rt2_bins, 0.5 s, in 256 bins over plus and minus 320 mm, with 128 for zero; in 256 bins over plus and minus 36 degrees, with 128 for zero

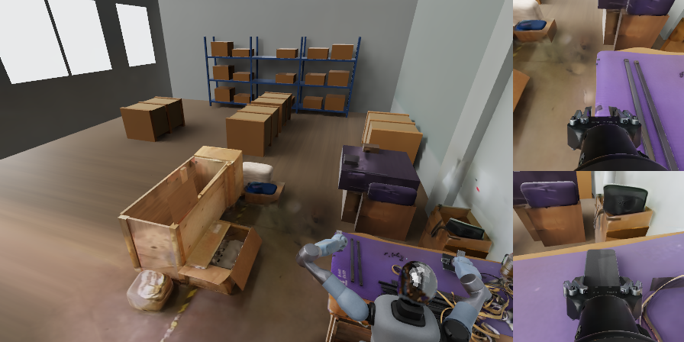R 832 -521 38, 71 -15 -68, -20 -98 0, 84. L 623 311 115, 57 -1 -82, 1 -100 1, 42. Camera -922 442 1565, 84 27 -47, 31 -95 0

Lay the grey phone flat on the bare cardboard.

0 119 130 163 128 127 128 150 128 128 128 128 128 128 151
